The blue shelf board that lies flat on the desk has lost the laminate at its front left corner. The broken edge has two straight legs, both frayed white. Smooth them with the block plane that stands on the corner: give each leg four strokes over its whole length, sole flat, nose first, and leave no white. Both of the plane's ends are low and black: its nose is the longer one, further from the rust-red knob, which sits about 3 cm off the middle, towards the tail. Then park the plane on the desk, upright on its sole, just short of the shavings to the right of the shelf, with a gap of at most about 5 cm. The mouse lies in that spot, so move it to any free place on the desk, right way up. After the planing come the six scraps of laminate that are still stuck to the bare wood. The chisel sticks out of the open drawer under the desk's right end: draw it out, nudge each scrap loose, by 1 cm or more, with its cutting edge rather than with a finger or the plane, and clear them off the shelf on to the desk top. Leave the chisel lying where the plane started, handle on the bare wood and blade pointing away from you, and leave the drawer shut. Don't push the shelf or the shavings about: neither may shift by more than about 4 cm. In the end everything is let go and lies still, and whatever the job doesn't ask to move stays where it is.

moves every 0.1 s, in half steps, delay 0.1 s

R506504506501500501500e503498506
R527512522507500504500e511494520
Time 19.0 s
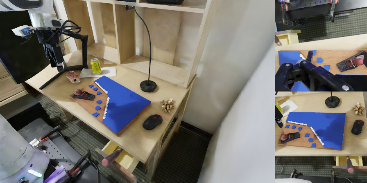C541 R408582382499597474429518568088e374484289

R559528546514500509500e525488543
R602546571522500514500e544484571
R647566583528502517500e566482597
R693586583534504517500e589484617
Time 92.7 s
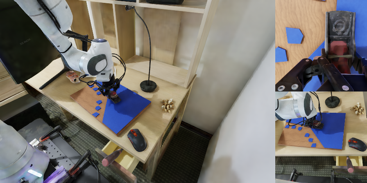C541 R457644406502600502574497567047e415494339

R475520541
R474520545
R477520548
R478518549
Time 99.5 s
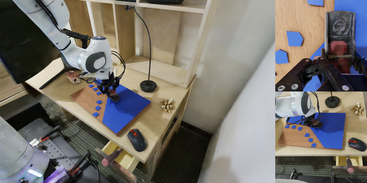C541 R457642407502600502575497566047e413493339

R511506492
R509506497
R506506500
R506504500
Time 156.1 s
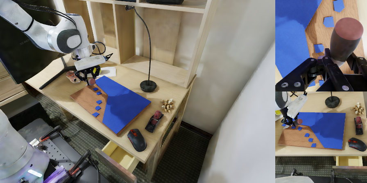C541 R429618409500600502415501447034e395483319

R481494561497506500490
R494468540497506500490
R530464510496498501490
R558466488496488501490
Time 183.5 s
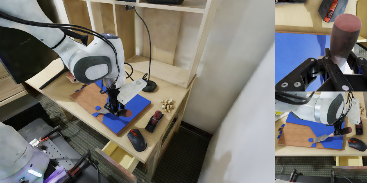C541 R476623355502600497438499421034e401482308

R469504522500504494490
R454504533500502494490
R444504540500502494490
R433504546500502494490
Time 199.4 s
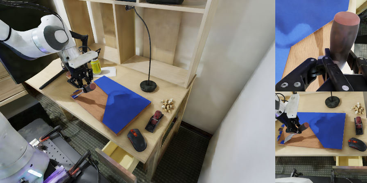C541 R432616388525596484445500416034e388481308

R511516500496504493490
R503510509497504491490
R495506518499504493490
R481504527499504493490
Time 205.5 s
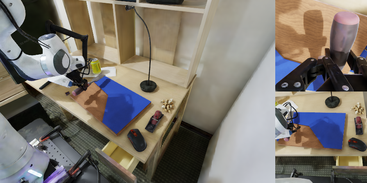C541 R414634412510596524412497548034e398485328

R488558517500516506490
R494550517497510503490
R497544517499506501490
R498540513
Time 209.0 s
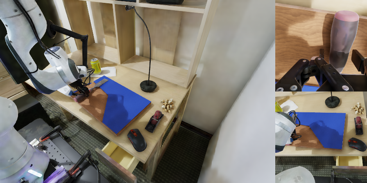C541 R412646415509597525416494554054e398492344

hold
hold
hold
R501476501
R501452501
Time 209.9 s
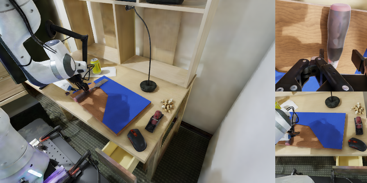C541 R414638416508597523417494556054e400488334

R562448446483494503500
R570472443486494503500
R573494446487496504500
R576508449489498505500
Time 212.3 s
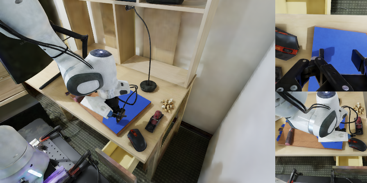C541 R470637354501600501417500556054e406483314

R532516418
R531516417
R527518416
R522520414500498497500
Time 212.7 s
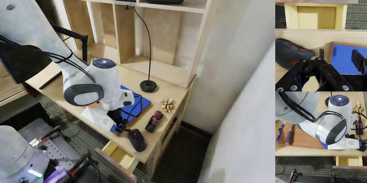C541 R473638340500600501417499556054e407483312

R518522413
R515522413
R511524411
R508528408
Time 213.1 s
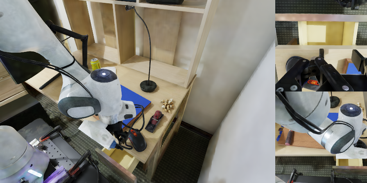C541 R474640328499600501418499557054e408483309

R506530408
R501532407
R503538408497498497500
R501546410
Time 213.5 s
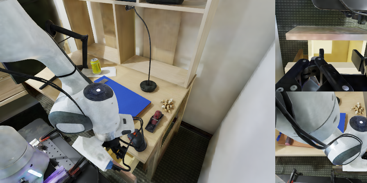C541 R472643314499600502417498556054e411484307

R504562421499498496500
R505578431
R508596451500496494500
R510610468501496496500e659578454
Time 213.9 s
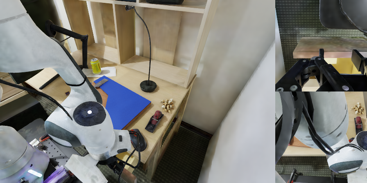C541 R470650303501600504418499557054e419487306

R526608495506496494500e657588412
R535604519511496492500
R547580540517498489500
R553556555523500486500
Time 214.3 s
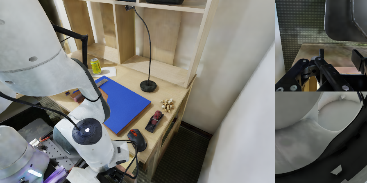C541 R471661303504600506417500555054e433495297

R558536563523500483500
R558522563523500483500
R557516564523500483500
R561514572523500483500
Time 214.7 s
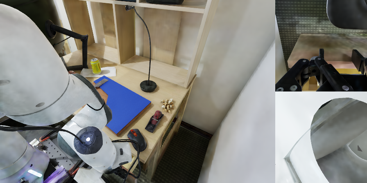C541 R475664308510598516417499556054e439501283

R567512580524500482500
R571510587526500481500
R571510587524500482500
R569510586521500485500
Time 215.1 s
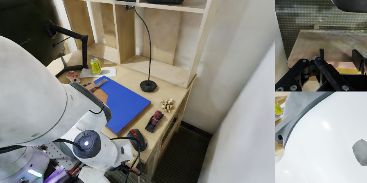C541 R479664314515596522417500555054e440506275

R568510582517500489500
R565508579511500492500
R556506566510500493500
R553506563507502493500e538536508
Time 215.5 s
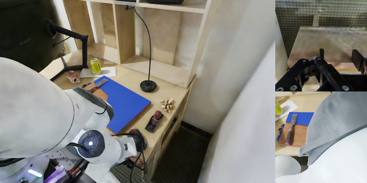C541 R483665320518594528416499555054e442510271

R550504560506504494500
R549504559506504494500
R549504559506504494500
R553504563506502494500
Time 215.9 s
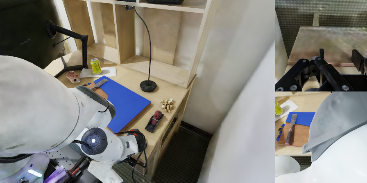C541 R485665322518594528416500555054e444511272

R554504567506502494500
R557504570507502496500
R558504572507502496500
R556504569507502496500
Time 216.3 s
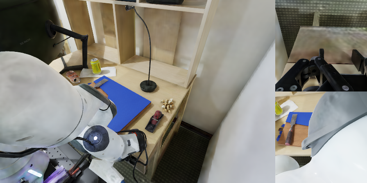C541 R485665323518594527417500555054e445511274

R556502569509500494500
R556502569509500494500
R556500569509500494500
R556500569509500494500
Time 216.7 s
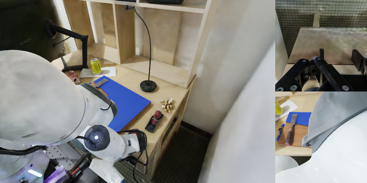C541 R486665323518595527417500556054e445511274

R554500570509500494500
R554500570509500494500
R554500570509500494500
R554500570509500494500
R554500570510500493500
R554498570510500493500
R554498570510500493500
R554498570510500493500
R554498570510500493500
R500500500500500500500
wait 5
R482500501490500507534
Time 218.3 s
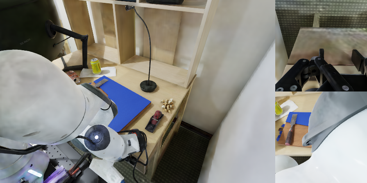C541 R485666323518595526417500556054e446511276

R463502502477500514534
R445494506467500521530
R440478516463498522521
R451444530469498517510
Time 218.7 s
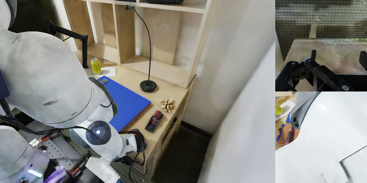C541 R477669322507599515417498555087e444506291

R463420539477502508500e370402702
R465404542483504505500
R458400540486504505500
R457400542490506504500e335422537
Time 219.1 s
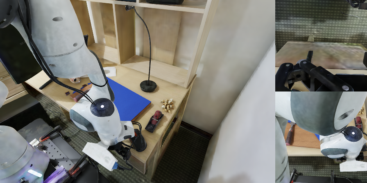C541 R473661326503600505416500554088e434496316

R456402543491506506500e349430482
R460402550496506504500e368438436
R464404555500506503500e387448404
R474410551501506501500
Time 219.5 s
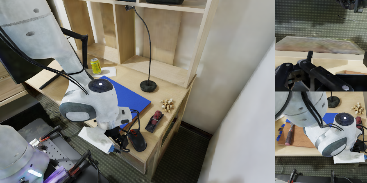C541 R469647333500600499415501553088e414486317

R485418545503506500500
R492442532503506500500
R495466521503506500500
R497486511
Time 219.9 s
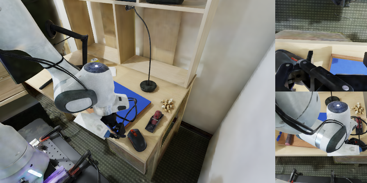C541 R468637338500600501416500554088e404483307

R497498506
R499502504
R501502504
R501502504
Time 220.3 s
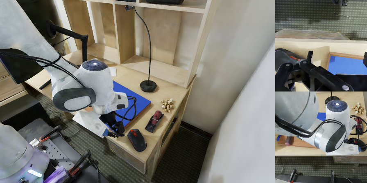C541 R467637338500600501417500555088e403482306

hold
hold
R504500499
R504500499
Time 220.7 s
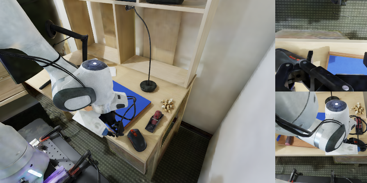C541 R467637339500600501417500556088e403482306

R504500499
R506500500
R506500500
R503500500
R503502500
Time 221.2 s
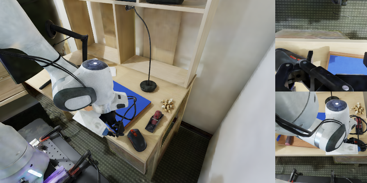C541 R467637339500600501417500556088e403482306

hold
hold
hold
hold
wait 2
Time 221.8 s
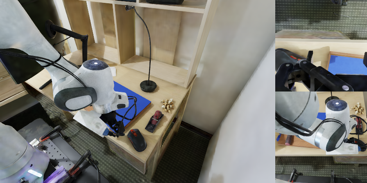C541 R467637339500600500417500556088e403482306

hold
hold
hold
hold
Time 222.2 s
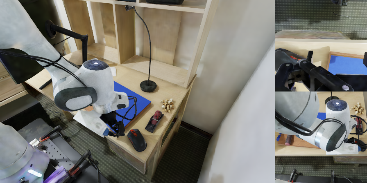C541 R467637339500600500417500556088e403482306

done
